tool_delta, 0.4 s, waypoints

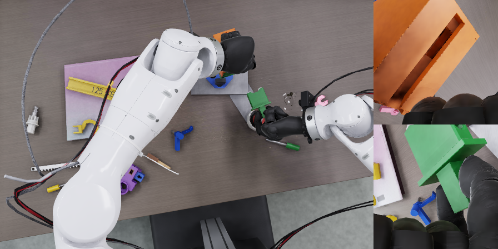R 199 1035 112, -14 93 34, 93 1 36, 13, tips 16 -130 191, 16 -157 187, -3 -123 118, 10 -123 107, 23 -120 99. L 102 917 244, -8 98 20, 95 1 31, 52, tips -35 109 200, -30 173 200, -27 122 116, -12 121 111, 6 120 104. Camera 1167, 0 100 8, 100 0 0

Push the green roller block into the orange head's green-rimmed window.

R531457497498503503487i500500500l500500500 L500500500500500500458i499501500
